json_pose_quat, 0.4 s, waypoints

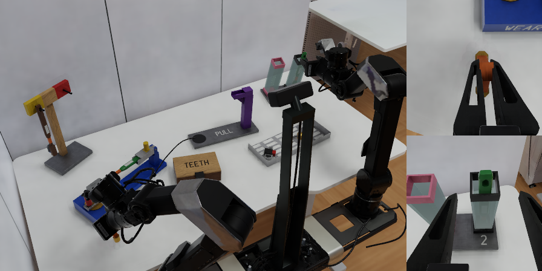R 433 -422 196, 96 -23 -13, -24 -97 -1, 59. L 189 417 90, 63 23 -74, 36 -93 2, 12. Camera -504 504 922, 68 -36 -65, -48 -88 -1
{"right": {"position": [0.433, -0.422, 0.196], "rotation": [0.075, 0.745, -0.092, 0.656], "gripper": 0.059}, "left": {"position": [0.189, 0.417, 0.090], "rotation": [0.058, -0.917, -0.174, -0.354], "gripper": 0.012}}

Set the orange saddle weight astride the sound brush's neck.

{"right": {"rotation": [0.075, 0.745, -0.092, 0.657], "gripper": 0.060}, "left": {"position": [0.194, 0.421, 0.108], "rotation": [0.068, -0.909, -0.168, -0.376], "gripper": 0.001}}
